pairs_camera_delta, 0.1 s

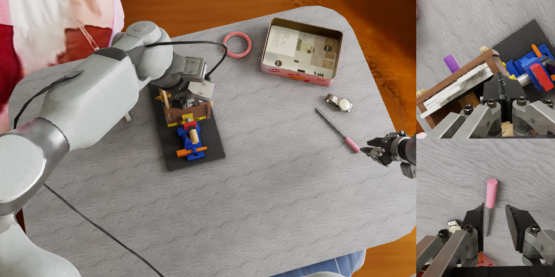R 396 20 1223, -32 -3 95, -73 65 -22, 25. L -29 -84 1153, 26 24 94, -24 95 -18, 0. Camera 1254, 0 -33 -95

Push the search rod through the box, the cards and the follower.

R: position x=+3 y=+0 z=+5 rotation rx=+0.0 ry=+0.1 rz=+0.5 grip=+1 | L: position x=-1 y=+2 z=+2 rotation rx=-0.4 ry=-0.3 rz=+0.0
